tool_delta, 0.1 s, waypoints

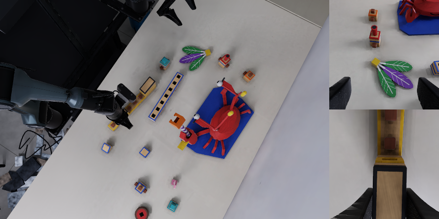R -178 896 171, -1 100 1, 74 1 -67, 32. L 76 760 518, 61 64 -48, -63 1 -78, 78. Camera 964, 0 98 21, 100 0 0

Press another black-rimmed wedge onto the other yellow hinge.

R500501500501500500512 L500500500500499500501
